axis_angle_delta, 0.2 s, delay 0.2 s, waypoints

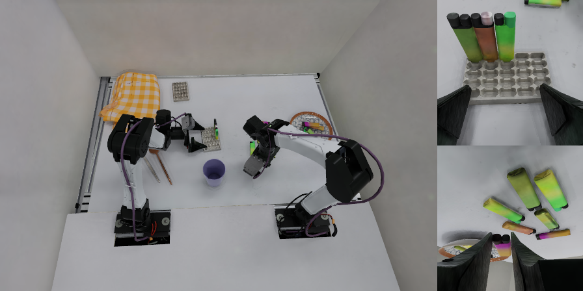R 257 -200 72, 11 -13 -98, 64 77 -3, 22. L 362 74 27, 10 -98 -17, -99 -10 0, 90. Camera -153 38 917, 47 -3 -88, -4 -100 2

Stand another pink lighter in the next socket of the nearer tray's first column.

right position: 0.2 0.2 1.0; rotation: 0.82 -0.44 -0.37 1.8; gripper: 0.9
left position: -0.2 0.2 -1.0; rotation: 0.63 0.68 0.37 2.4; gripper: 9.0
